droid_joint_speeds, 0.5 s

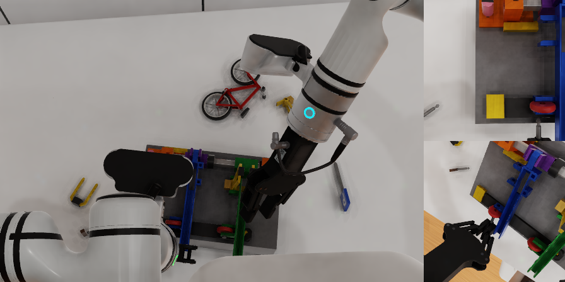R joints 67 95 -130 -40 109 91 3, 265 -48 142, -45 42 -79, 23 -80 -56, 30. L joints -51 -103 -33 -110 -40 89 -261, 238 84 59, 18 -3 -98, -21 -98 -1, 7. Camera 87 33 753, 42 -4 -91, -10 -100 0

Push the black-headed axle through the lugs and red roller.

[0.00, 0.00, 0.00, 0.00, 0.00, 0.00, 0.00, 0.53, -0.02, 0.00, -0.02, 0.02, -0.02, 0.00, 0.01, 1.00]
